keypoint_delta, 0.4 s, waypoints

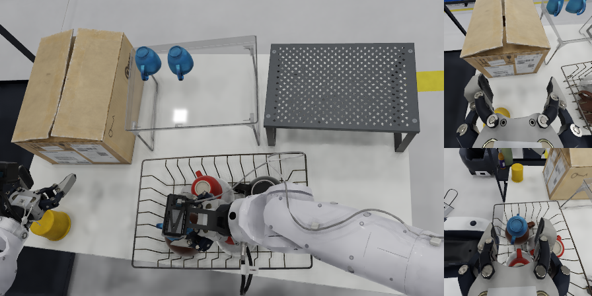R -218 706 138, -89 44 8, 9 1 100, 76. L -512 704 256, 15 42 90, 99 0 -16, 106. Camera 887, -17 91 37, 98 18 0

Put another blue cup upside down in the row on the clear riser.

R478542502500501495500499504 L500500500505500499496500500
